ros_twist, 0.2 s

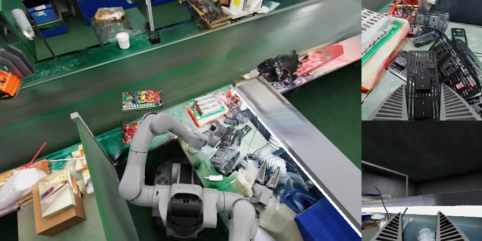R 220 -437 354, 87 -38 30, -40 -92 0, 59. L 532 -184 101, 57 -36 -74, -58 -81 -4, 59. Camera -200 15 1346, 56 3 -83, 7 -100 1

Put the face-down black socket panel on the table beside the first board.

right_twist: {linear: {x: 0.000, y: 0.000, z: 0.000}, angular: {x: 0.00, y: 0.00, z: 0.00}}
right_gripper: {position: 0.060}
left_twist: {linear: {x: 0.073, y: -0.044, z: -0.067}, angular: {x: 0.00, y: 0.00, z: 0.00}}
left_gripper: {position: 0.055}
